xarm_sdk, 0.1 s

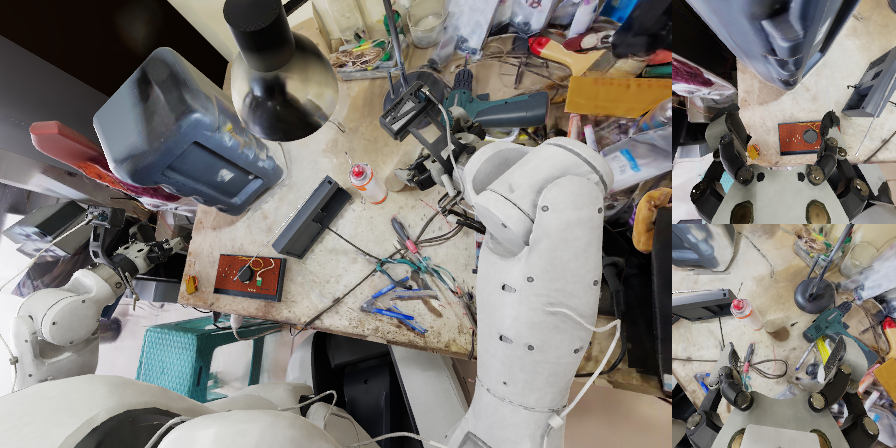R 351 -450 224, 74 30 -60, 38 -93 1, 120. L 416 114 222, 66 -30 -69, -45 -89 -5, 101. Camera 92 -425 723, 34 29 -90, -26 -89 -38
right.set_servo_cartesian([351.1, -450.1, 223.6, 179.2, -53.0, 22.8])
right.set_gripper_position(850)
left.set_servo_cartesian([415.9, 114.0, 221.6, -176.2, -46.5, -29.7])
left.set_gripper_position(712)

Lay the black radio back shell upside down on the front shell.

left.set_servo_cartesian([408.3, 79.6, 214.9, -176.3, -45.0, -34.4])
left.set_gripper_position(654)
